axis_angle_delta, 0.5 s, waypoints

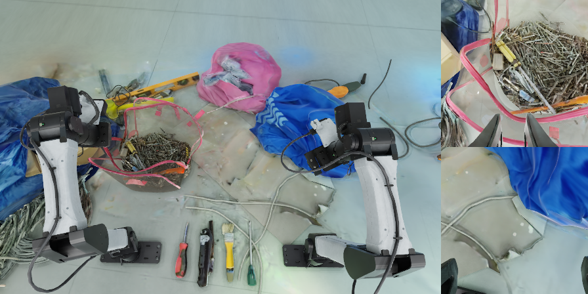R 233 -302 281, 37 -1 -93, 40 -90 17, 97. L 275 358 307, 49 0 -87, 1 -100 1, 19. Camera -151 0 956, 52 1 -85, 2 -100 0

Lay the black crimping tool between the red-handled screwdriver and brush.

right position: 3.7 -4.7 2.9; rotation: 0.45 -0.23 -0.86 27.0; gripper: 9.8
left position: 0.0 0.0 0.0; gripper: 2.0
